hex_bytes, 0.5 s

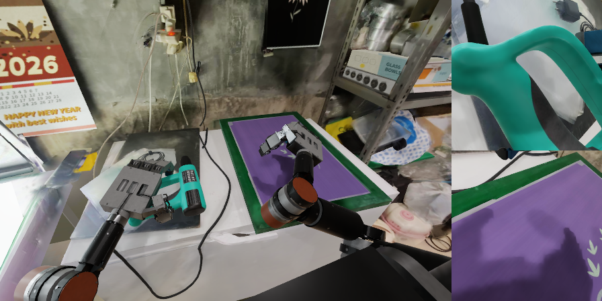R 175 424 564, -50 83 24, -75 -28 -60, 119, tips -101 -40 148, -148 -180 139, -120 -198 136, -92 -216 134. L -194 490 388, -11 96 26, -35 -29 89, 90, tips -103 35 147, -137 175 141, -94 167 143, -50 153 133. Base. Head -20 38. Camera 576, 1 61 80, 100 -1 0

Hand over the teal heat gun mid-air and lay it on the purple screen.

82E95487074E69E73F2888008008007F77F47FB7F87F47FB8008008007F080C79161F8808ADBC08017F18038097F28048077F48008087F17FA800800800800800
